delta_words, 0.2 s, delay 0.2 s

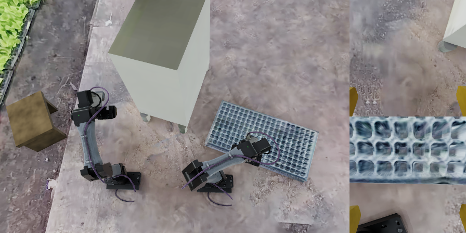R 212 1319 345, 8 97 22, 93 1 -37, 93. L -478 1149 543, 1 88 47, 100 0 -2, 93. Camera 1463, -10 91 40, 99 11 0

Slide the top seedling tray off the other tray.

R right 7 down 24 near 15 tipaway 0
